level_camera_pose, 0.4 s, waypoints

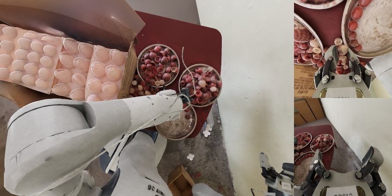R 501 407 -237, 28 29 91, 95 2 -30, 126. L 109 634 -38, 15 99 1, 20 -2 -98, 29. Camera 704, 0 100 -4, 100 0 0
R625602191528529591595502470126 L527658241515599501520498402029

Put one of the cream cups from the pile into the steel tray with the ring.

L524657216512599510502510401023
